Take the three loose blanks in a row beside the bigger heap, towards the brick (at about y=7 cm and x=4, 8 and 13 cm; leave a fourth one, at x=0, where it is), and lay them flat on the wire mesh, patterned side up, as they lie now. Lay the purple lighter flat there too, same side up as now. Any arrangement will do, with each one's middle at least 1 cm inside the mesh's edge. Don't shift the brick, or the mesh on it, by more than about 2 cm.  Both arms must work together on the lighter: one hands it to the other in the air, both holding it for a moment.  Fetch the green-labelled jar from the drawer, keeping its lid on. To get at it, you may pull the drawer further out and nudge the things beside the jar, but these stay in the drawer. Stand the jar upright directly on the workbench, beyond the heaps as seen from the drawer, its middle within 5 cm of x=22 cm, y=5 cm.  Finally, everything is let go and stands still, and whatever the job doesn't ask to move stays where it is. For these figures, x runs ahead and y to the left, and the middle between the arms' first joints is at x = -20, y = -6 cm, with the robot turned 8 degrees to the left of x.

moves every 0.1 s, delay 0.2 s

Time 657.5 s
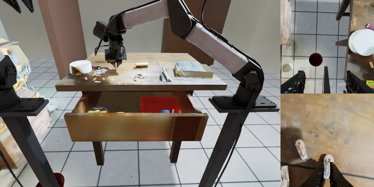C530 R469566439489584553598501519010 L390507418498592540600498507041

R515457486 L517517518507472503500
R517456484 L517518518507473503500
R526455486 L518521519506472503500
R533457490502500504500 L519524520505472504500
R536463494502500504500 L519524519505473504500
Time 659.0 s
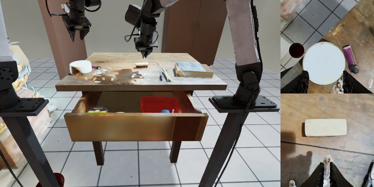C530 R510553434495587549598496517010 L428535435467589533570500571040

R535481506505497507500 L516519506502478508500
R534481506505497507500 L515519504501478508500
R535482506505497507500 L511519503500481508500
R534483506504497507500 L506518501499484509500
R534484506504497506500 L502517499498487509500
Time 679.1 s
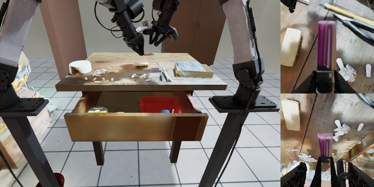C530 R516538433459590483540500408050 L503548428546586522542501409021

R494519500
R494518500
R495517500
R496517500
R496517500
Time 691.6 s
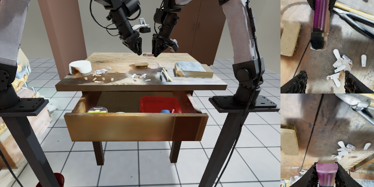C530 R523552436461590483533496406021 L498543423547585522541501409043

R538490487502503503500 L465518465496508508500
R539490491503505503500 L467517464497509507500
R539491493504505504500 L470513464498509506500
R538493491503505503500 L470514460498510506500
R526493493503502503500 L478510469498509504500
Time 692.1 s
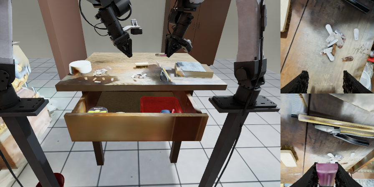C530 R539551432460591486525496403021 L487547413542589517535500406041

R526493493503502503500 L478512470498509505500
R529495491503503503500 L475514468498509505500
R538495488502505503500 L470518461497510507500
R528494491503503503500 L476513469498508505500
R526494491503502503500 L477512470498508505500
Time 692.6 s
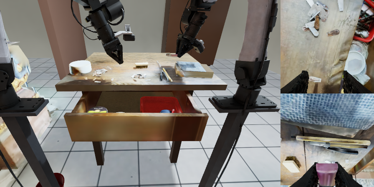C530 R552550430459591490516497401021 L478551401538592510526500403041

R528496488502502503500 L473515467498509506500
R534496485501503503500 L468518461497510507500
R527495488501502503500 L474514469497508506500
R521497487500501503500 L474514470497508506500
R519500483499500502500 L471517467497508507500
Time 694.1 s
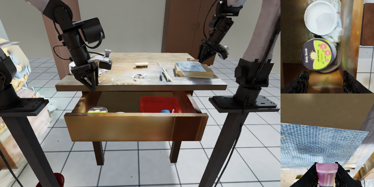C530 R575556426458591497503498400021 L459568373528596498504497400041

R497510498501499503500 L491529496499502503500
R497508497500499503500 L490523496499501504500
R497508496500499503500 L490520496499501504500
R497509495499499503500 L490519496499501504500
R497510494499499503500 L488521495499501505500
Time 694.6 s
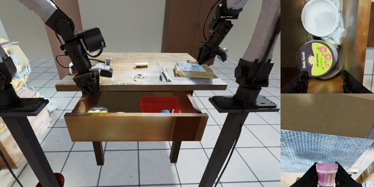C530 R575558427458591499503501400021 L460573374529596499504498400041

R497509494499499503500 L486521494499501505500
R497508494498499503500 L486521494499501505500
R497506495498499503500 L486521495499501505500
R497506495498499503500 L486519495498501506500
R497505495498499503518 L486516495498501506500
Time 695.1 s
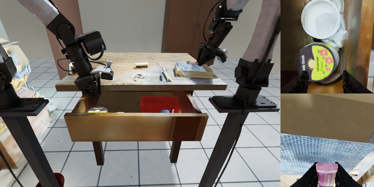C530 R575559426458591500503501400021 L460577374530596499504498400041

R497505495499499503518 L486514494498501506500
R497505495498499503511 L486512495499501505500
R497504494498499503500 L486512495499501505500
R497504494498499503500 L485513494499501506500
R497504494498499503500 L484513494498501506500
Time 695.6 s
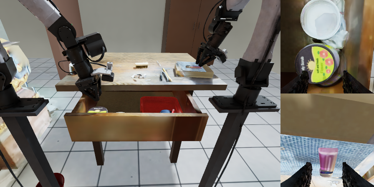C530 R575559427458591500503501400038 L460578374530595499504498400041

R497504494498499503500 L484513494498501506500
R497504494498499503500 L484513494498501506500
R497504494498499503500 L484513494498501506500
R497504494498499503500 L484513494498501506500
R498504495 L484513494498501506500
R499502498 L486511495498501506500
L491507497499501504500
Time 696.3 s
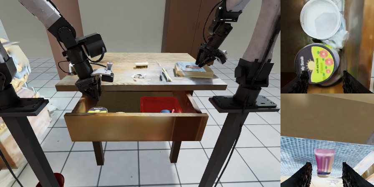C530 R574560425456590498503499400038 L459579373528596498503497400041

L494503498
L495502498
L495502499
L495502499
L495502499
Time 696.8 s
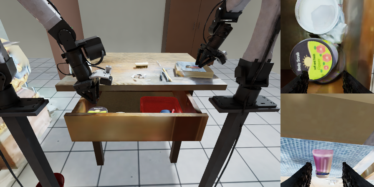C530 R574560425456590498503499400038 L458580373526596497502497400041

L495502499
L495502499
L495502499
L495502499
L495502499
L495502499
L496501499
L497501499
L498500499
L498500500
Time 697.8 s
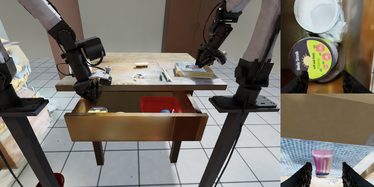C530 R574560425455589498504499400038 L457581372526597497502496400041

L498500500
L498500500
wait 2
R500499500 L499506500
R500498500 L499512500
R501496500 L500521499
R501493500 L503526500
R501489500 L508520496502499497500
R501485500 L512513492503499495500
R502480500 L514504486503499494500
R502475501 L513500483503497495500
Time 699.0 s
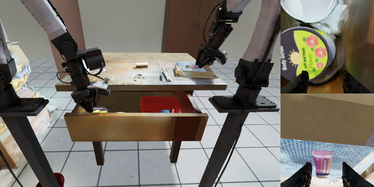C530 R574560425455589498503499400038 L454590369520598494500494400041

R502472501 L511499478501496496500
R502470499 L508498469497497496500
R503468498 L507498461494497496500
R503465498 L506498457491498496500
R503464498 L507498457490498496500
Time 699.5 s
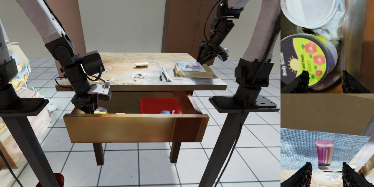C530 R575555426455589497503498400038 L456590365522597506500506400040

R502463497 L507498459490497496500
R502465495 L508497474491497496500
R502465494 L510496488491497496500
R503467494 L513496505492497496500
R502469495 L515496512492498496500
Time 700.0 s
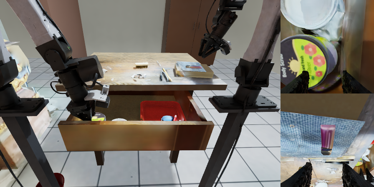C530 R576547427455589497503498400038 L456591357522598504500504400040

R502473495 L516496515495499496500
R501474494 L518496514496501496540
R501476494 L516496512497502496540
R502476495 L515497512498502497534
R502478496 L514496507498502497515
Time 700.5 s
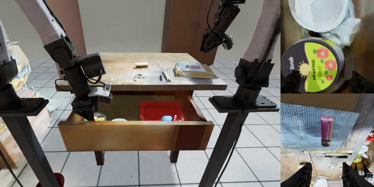C530 R577542427455589496503497400038 L458591363522597500504499400079

R501479496503499499500 L514496506498502497507
R501480496503499499500 L513496506498502497500
R501479496503499499500 L513497508498501497500
R501479497503499499500 L512497506498501497500
R501480496503500499500 L512497505498501497500
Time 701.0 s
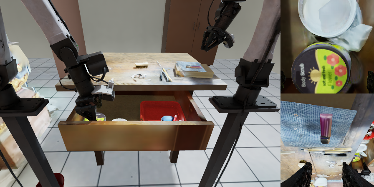C530 R577540426455589496504497400038 L460591366523597500503499400093

R501481496 L513497506498501497500
R501482496 L513497505498501497500
R501483496 L512497503498501497500
R501483497503500499500 L510496501498501497500
R501483497503500499500 L510496500498501497500
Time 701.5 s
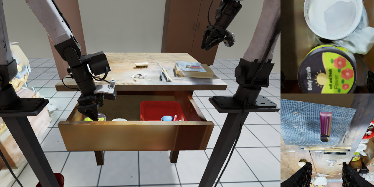C530 R577539426455589496504497400038 L460592368523597499503499400093

R501483497503500499500 L510496500498500497500
R501483497503500499500 L510496501498500497500
R501483497503500499500 L510496501498500497500
R501486497 L510496501498500497500
R501492497 L510496501498500497500
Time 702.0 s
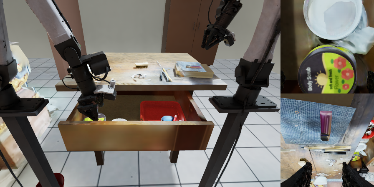C530 R577536426455589498504499400038 L460592368523597499502499400093

R501498498 L510496500498500497500
R501501499 L509497500
L505498500
L503499500
L503499500
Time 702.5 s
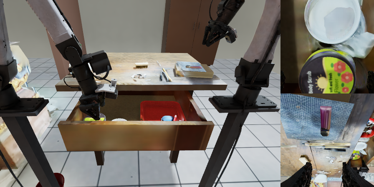C530 R577535426455589498504500400038 L462591368525597498502497400093

L503499500
L503499500
L503499500
L502499500
hold
hold
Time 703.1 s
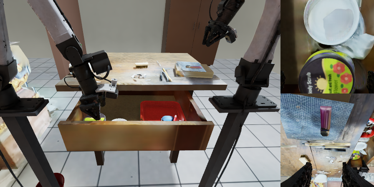C530 R577535426455589498504500400038 L463591368525597497502497400093

hold
L500503500
L501506499
L500512499
L502515499
L504517499
L504517500502500497500
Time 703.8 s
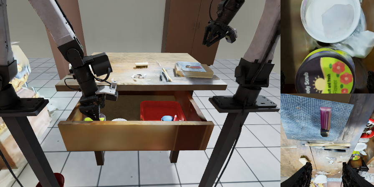C530 R578535426455589498504500400038 L462594367522597496502496400093

L502516500502500497500
L499515499502500497500
L493513499
L490510499
L491506499
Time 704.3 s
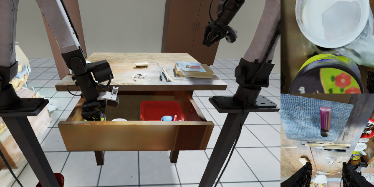C530 R578535426455589498504500400038 L462601367523597496502496400093

L492504500
L491504500
L489504500
L489504499
L490503500
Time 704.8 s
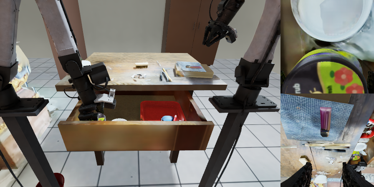C530 R578535426455589498504500400038 L459602367524597497502496400093

L493502500
L495501500
L497500499
L497500499
L496501499
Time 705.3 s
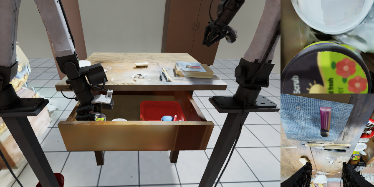C530 R578535426455589498504500400038 L457603367524597497502496400093

L496501499
L496500499
L496501499
L496501499
L496501499
L496501499
L496501499
L497500499
hold
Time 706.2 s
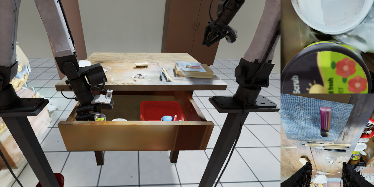C530 R578535426455589498504500400038 L457603367524597497502496400093

hold
L501499501
hold
hold
L500499501500500500493
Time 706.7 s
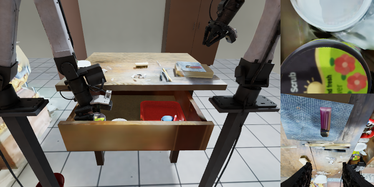C530 R578535426455589498504500400038 L456603367525597497502497400093

L500499501500500500493
L500499500500500500486
L500499500500500500486
L500499500500500500486
L500499500500500500493
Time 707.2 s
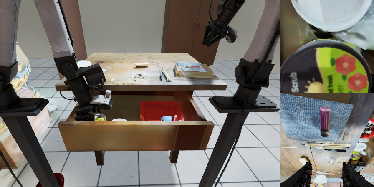C530 R578535426455589498504500400038 L456603367525597497502497400086

L500499500500500500493
L500499500500500500493
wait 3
L500493500
L500487501
L500477501
L500470501
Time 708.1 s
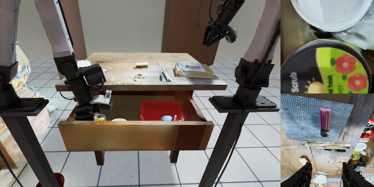C530 R578535426455589498504500400038 L457602367525597497502497400086

L498460500
L497454500
L498443501
L498435501498500503490
L495431500498500504490
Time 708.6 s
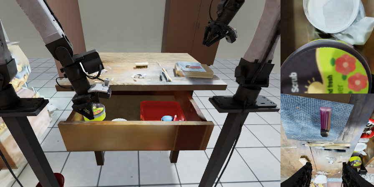C530 R578535426455589498504500400038 L458586368528596499502498400086

L491430497497500505490
L488434498497499507490
L487437501496498507490
L488454514496493507490
L490469526497489506490
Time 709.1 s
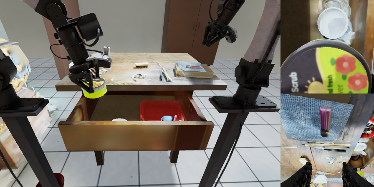C530 R578535426455589498504500400038 L460558371530595500503499400086

L492483526497490505490
L497492530497489504490
L501496534498488503490
L504497541499486501490
L506495530499490500490
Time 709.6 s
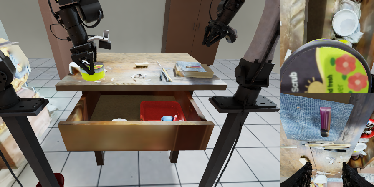C530 R578535426455589498504500400038 L457551383525597502519497402086

L508495532500489499490
L509495536500488499490
L510495545500485499490
L509495536500487499490
L509495536501486499490
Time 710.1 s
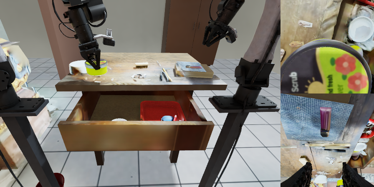C530 R578535426455589498504500400038 L458551397524597505534497406086

L509496539501485499490
L509496548501482499490
L507497538501485499490
L506497538501485500490
L507497541502484500490
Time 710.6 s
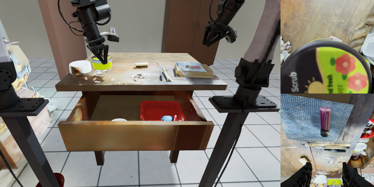C530 R578535426455589498504500400038 L460551411524597508548496413086

L507497550502482500490
L503499539502485501490
L502499538501484502490
L503499540501483502490
L504499549501481502490
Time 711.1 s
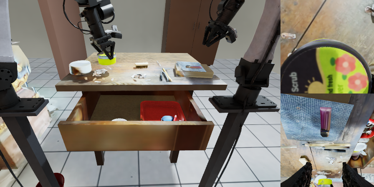C530 R578535426455589498504500400038 L462551424524596513561495421086

L500500537501484502490
L500504535500484503490
L503506536499485503490
L506507541500485502490
L508514541500487503490
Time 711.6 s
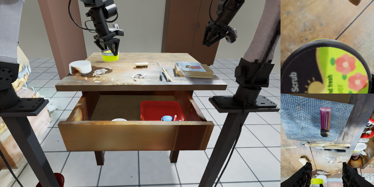C530 R578535426455589498504500400038 L466550439523596516573494431086

L510519537500490504490
L510518529500493504490
L510519525500494503490
L509518522499495503490
L509515522500496503490
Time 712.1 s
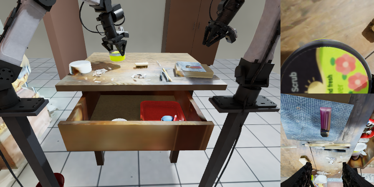C530 R578535426455589498504500400038 L472557453521596518578494438086

L507517518500496503490
L503518512499496503490
L501516510500496503490
L501513509500496503490
L500512508500496503490
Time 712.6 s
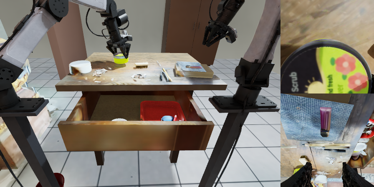C530 R578535426455589498504500400038 L475561458521596518578494438086

L500511508501496502490
L499513506501496503490
L499513506501496503490
L499516507501496503490
L499518507501496503490
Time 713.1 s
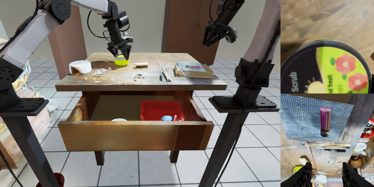C530 R578535426455589498504500400038 L476562459521596518578494438086

L500517507501496502490
L500514507501496502490
L499513507501496502490
L499513506501496502490
L499513506501496502490
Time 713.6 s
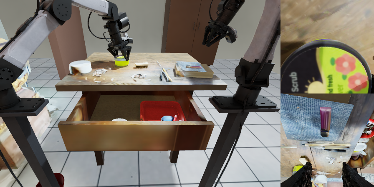C530 R578535426455589498504500400038 L476564459521596518578494438086

L499512506501496502490
L499512506501496502490
L499512506501496502490
L499513506501496502490
L499513506501496502490
L499513506501496502490
L499513505501497502490
L498513505501497503490
L498512504500497503490
L498510504500497502490
L499508504501497502490
L499507504501497502490
L499507504501497502490
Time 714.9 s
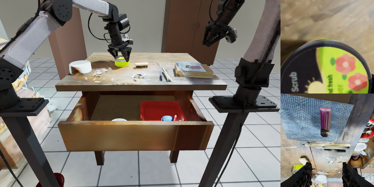C530 R578535426455589498504500400038 L476565460520596518579495439086

L499507504501498502490
L499507504
L499507504
L499507504
L499507504
L499507504
L499507504
L499506503
L499506503501499502514
L500506502500499501509
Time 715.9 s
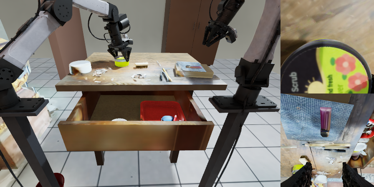C530 R578535426455589498504500400038 L476565460520596519580495440086

L500506502500499501507
hold
L502492501
L503490501
L501483499
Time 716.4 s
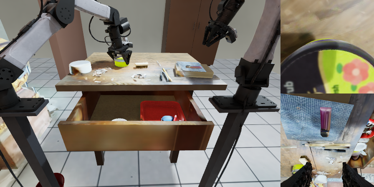C530 R578535426455589498504500400038 L475569460517597518581497441093

L500476496
L498463493
L495450489
L491436484
L488423480502501497500
L491429484503501497500
L488430480503501497500
L484435474
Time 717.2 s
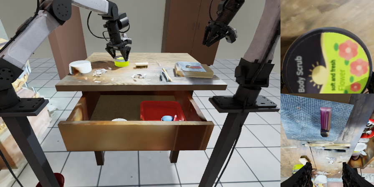C530 R578535426455589498504500400038 L473559458517597519581498441093

L482439470
L481441469
L484456474
L487473478
L490486482
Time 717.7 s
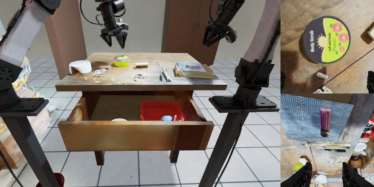C530 R578535426455589498504500400038 L469542453518596521581498441093

L493491486
L496488490
L497485493
L499485495501501497500
L500487496502501497500
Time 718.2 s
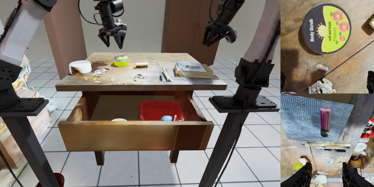C530 R578535426455589498504500400038 L467545450516597517581498441093

L500487496502501497500
L500486496502501497500
L500483496502501497500
L500483496502501497500
L499483495502501497500
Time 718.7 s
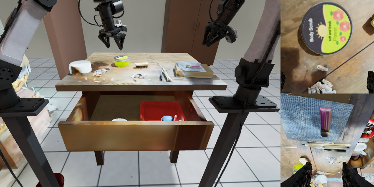C530 R578535426455589498504500400038 L467546450516597518581498441093

L499483495502501497500
L499483495501501497500
L499482495502501497500
L499481495502501497500
L499481495502501497500
L499481495502501497500
L499481495502501497500
L499481495502501497500
L499482495502501497500
L500483496502501498500
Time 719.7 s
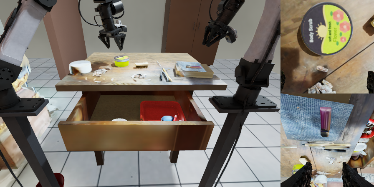C530 R578535426455589498504500400038 L467546450516597518581498441093

L500489498
L500496498
L501498498
L501498498
L501498498
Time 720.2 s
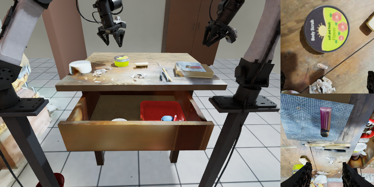C530 R578535426455589498504500400038 L467543450517596520581498441093

L501498498
L501498498
L501498498
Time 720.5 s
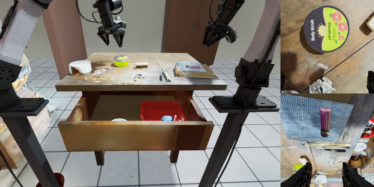C530 R578535426455589498504500400038 L467543450517596520581498441093

done
